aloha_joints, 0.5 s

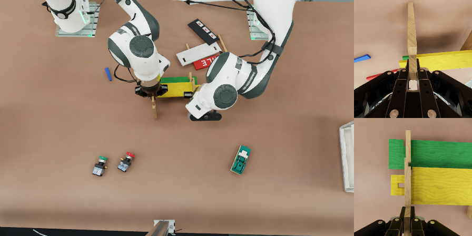R joints 37 29 8 -101 -6 131 -138, 473 -70 121, -2 -1 -100, -10 100 -1, 11. L joints -29 36 -5 -93 -21 110 -26, 459 112 120, -44 -15 -88, 6 -99 14, 11. Camera 891 38 1033, -34 -1 -94, -1 100 0
[-0.501, 0.623, -0.080, -1.616, -0.370, 1.927, -0.452, 0.13, 0.645, 0.512, 0.141, -1.769, -0.102, 2.279, -2.414, 0.12]

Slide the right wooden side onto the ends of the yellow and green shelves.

[-0.546, 0.678, -0.070, -1.513, -0.300, 1.859, -0.569, 0.00, 0.625, 0.504, 0.146, -1.813, -0.078, 2.336, -2.413, 0.00]
